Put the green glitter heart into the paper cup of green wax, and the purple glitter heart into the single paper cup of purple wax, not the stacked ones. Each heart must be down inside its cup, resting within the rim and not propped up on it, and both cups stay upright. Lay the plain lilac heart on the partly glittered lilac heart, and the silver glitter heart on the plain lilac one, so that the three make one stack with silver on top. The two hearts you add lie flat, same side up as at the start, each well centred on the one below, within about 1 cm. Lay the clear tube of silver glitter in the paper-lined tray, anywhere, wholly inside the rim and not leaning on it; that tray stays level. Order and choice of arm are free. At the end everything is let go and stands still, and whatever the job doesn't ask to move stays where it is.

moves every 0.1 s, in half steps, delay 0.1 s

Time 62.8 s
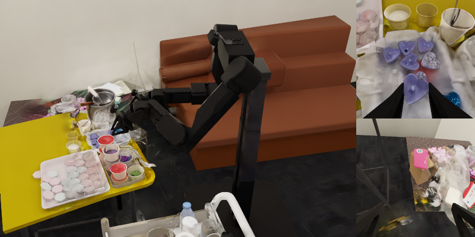C534 R433818737417556502493487599099e549793753 L422791650425564487480497598034e502761602

L490512497
L490512497
L494514497
L496518498498500500500
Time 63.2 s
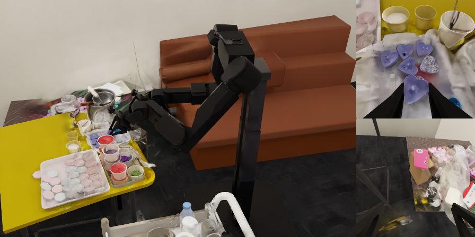C534 R433818737417556502493487599099e549793753 L419792650424564487480497598034e502761602

L500518498
L502520496
L502518498
L502518498
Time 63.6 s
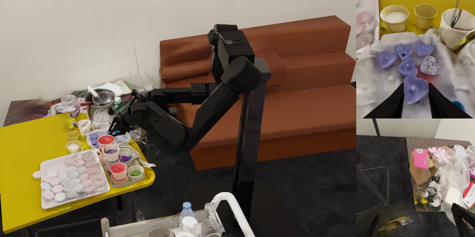C534 R433818737417556502493487599099e549793753 L418794650424563486480497598034e502762603

L504520498
L504516498
L504512498
L506512499
